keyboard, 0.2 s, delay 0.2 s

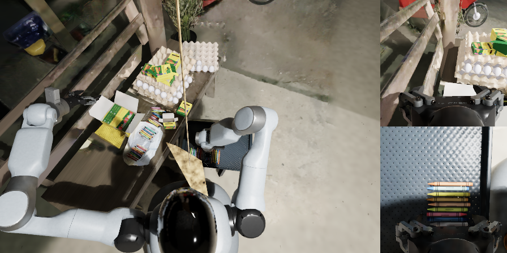R 96 1218 384, 9 100 3, -14 5 -99, 102. L -520 835 599, 26 58 77, 95 -2 -30, 102. Camera 1156, -2 90 43, 100 2 0

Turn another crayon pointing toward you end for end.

R> a1 r1 x21
